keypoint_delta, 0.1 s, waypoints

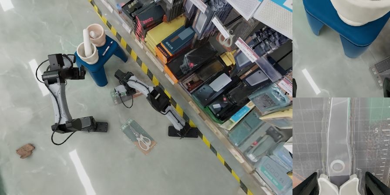R -157 1255 387, -9 100 -3, -37 0 93, 54. L -433 960 414, 3 88 47, 100 -1 -5, 98. Camera 1271, -3 97 26, 100 3 0

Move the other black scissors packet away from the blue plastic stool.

R513469490475501548503498471
